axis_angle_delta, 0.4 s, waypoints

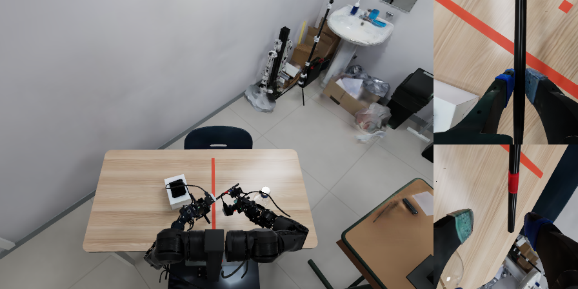R 309 -101 148, 63 31 -71, 59 40 70, 50. L 272 32 123, 48 -44 -76, -80 -56 -18, 11. Camera -197 29 1374, 56 -3 -83, -2 -100 3

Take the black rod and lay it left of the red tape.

right position: -3.6 -3.9 -0.2; rotation: -0.27 0.71 -0.65 0.4; gripper: 4.9
left position: 1.3 -2.2 1.3; rotation: -0.58 0.54 -0.61 2.1; gripper: 0.0
